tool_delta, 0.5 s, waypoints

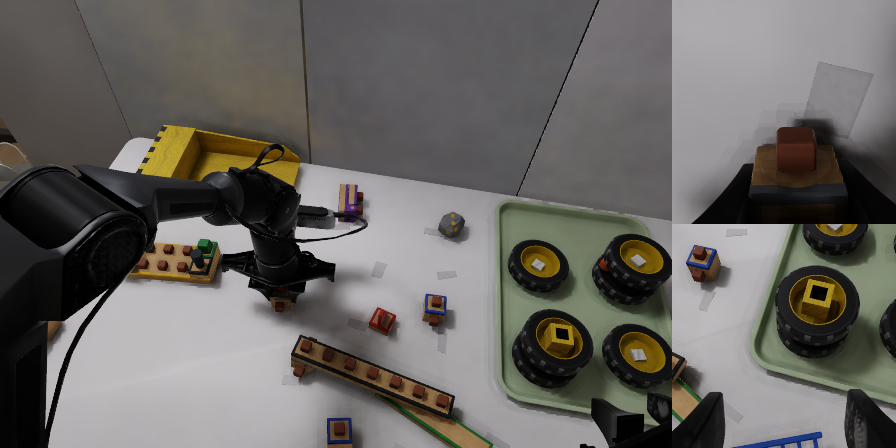R 275 478 159, -7 70 71, 100 0 9, 51. L -82 675 401, 0 100 0, 99 0 -11, 31. Camera 693, 0 78 62, 100 0 0

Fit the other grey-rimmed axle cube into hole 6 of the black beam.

R500500500500500500499 L500501467500500499469
